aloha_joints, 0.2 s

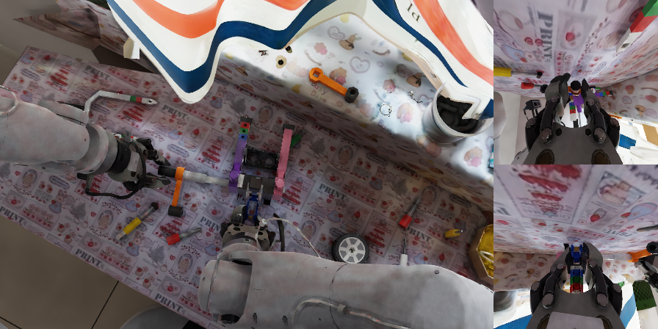R joints 3 -108 -50 -90 -88 -43 38, 319 106 31, 50 17 -85, -31 95 1, 20. L joints -15 -34 71 -97 -141 6 -13, 324 296 32, 22 -48 -85, 96 27 10, 19. Camera 202 52 1030, 20 11 -97, 46 -89 0
[-0.268, -0.595, 1.241, -1.696, -2.466, 0.112, -0.224, 0.16, 0.058, -1.882, -0.870, -1.568, -1.543, -0.749, 0.670, 0.17]

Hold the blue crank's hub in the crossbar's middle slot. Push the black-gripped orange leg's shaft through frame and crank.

[-0.262, -0.599, 1.234, -1.712, -2.465, 0.081, -0.213, 0.00, 0.058, -1.882, -0.870, -1.568, -1.543, -0.749, 0.670, 0.00]
